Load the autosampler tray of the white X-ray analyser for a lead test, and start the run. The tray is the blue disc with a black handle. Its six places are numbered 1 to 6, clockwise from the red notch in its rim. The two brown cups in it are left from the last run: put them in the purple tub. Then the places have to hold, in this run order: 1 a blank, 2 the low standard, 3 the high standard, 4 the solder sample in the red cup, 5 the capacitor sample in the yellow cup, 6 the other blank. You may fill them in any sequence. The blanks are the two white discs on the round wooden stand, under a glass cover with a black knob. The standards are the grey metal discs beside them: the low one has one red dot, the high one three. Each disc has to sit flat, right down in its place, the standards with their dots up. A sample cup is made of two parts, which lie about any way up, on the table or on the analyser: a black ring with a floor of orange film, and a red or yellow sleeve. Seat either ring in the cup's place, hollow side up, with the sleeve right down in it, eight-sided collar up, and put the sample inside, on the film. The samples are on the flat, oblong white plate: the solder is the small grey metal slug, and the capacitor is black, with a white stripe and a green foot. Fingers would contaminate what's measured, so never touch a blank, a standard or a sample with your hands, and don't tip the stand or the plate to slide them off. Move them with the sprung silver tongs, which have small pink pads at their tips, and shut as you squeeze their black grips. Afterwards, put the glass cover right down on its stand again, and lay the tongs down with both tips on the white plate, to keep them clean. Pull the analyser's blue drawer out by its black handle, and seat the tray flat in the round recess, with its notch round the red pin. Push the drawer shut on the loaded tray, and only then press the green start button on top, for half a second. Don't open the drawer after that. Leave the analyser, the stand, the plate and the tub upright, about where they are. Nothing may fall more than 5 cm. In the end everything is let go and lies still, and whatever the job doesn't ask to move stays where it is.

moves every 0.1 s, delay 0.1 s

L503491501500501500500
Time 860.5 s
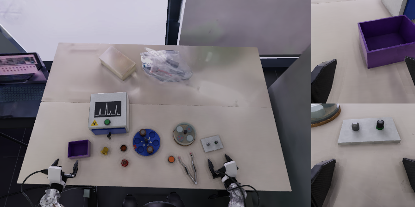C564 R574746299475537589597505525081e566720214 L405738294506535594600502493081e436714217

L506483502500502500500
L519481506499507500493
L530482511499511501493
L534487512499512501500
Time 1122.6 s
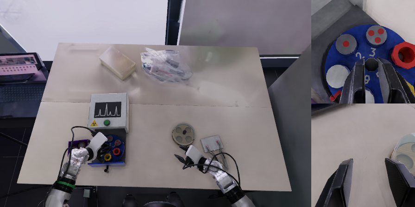C564 R526734303425543550555501583038e582704238 L451734308550574545574492433014e424686243

L497489508504499500490
L496488509504499501490
L497491507504499500490
L498494504
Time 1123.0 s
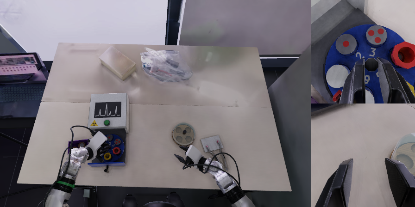C564 R526734303425543550555501583038e582704238 L450732309550573547574493433014e424686243

L499497502
L500498501
hold
hold
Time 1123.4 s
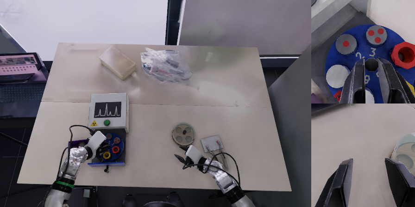C564 R526734303425543550555501583038e582704238 L450731309549572549574494433014e424685243

hold
L499503500499501500490
L498506499
L498510499
L500513497499501501490
L501513498
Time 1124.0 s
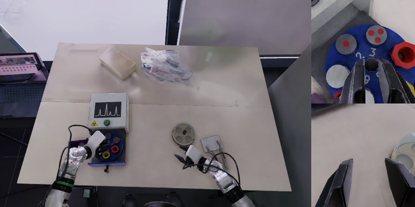C564 R526734303425543550555501583038e582704238 L449732310549572549574495433014e424686243

L501512499
L501509499
L501506499
L501504499
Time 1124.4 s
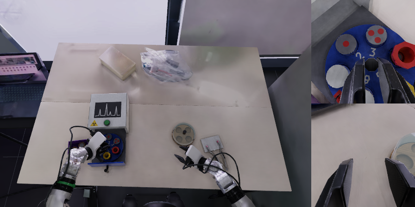C564 R526734303425543550555501583038e582704238 L449735310549572548574495433014e424687243

L499504498
L497504498
L497504498
L498503499
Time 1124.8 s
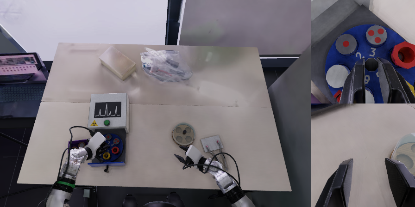C564 R526734303425543550555501583038e582704238 L449735310550572548574495433014e424687243

L499504499499501502490
L500505499499501503490
L501507499499500505490
L501508499499500506490
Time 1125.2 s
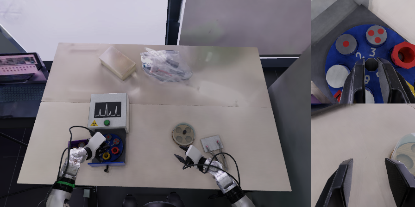C564 R526734303425543550555501583038e582704238 L449735310550572548573495432014e424687243

L501507499499500505490
L500506498498500503490
L499505498
L499505498
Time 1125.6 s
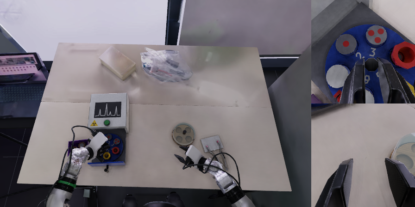C564 R526734303425543550555501583038e582704238 L449735310547574548573498432014e424687243

L499505498
L499505498
L500504498
L499502499
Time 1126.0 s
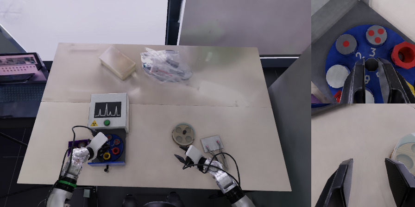C564 R526734303425543550555501583038e582704238 L449736310546575547573498432014e424688243

L499502499
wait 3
L500501499500499500514
L500501499500499500511
L500500500500500500508
L503497501
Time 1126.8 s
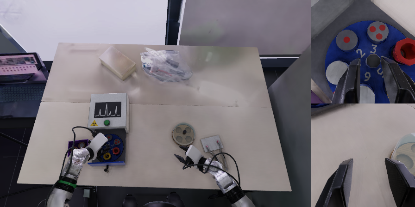C564 R526734303425543550555501583038e582704238 L448737309545576547574498433024e424688243

L502498501
hold
L499492498
L497484496
